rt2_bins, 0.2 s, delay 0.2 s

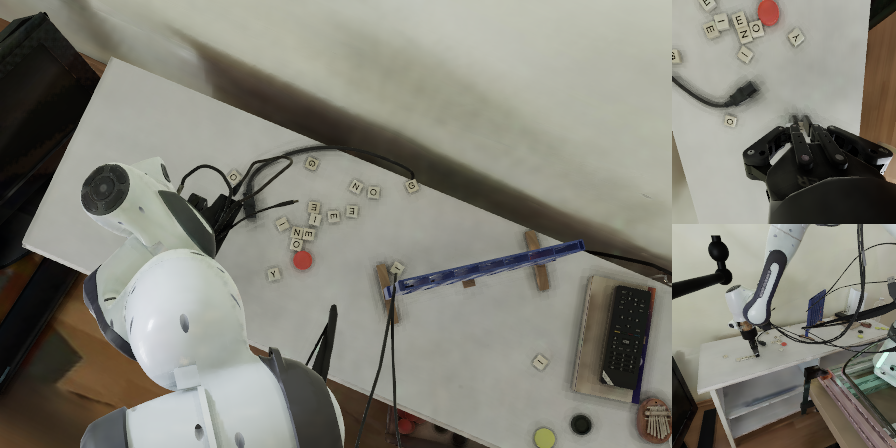R 411 396 16, 0 -17 -99, -100 0 0, 17. Camera 381 127 1266, 12 6 -99, 43 -90 0

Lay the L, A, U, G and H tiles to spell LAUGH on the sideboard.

0 129 129 127 128 128 128 255
